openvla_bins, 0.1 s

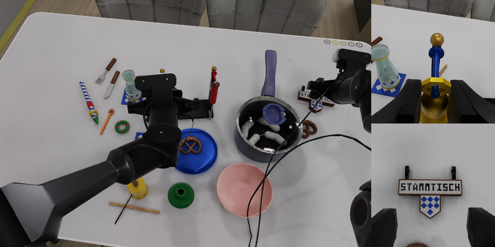R 384 -79 732, 15 -4 99, 96 23 -13, 61. L -53 -77 663, -6 -53 85, 100 -5 3, 21. Camera 698, 0 -50 -87

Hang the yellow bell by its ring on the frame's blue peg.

128 128 128 128 128 128 190 128 127 129 128 128 128 0
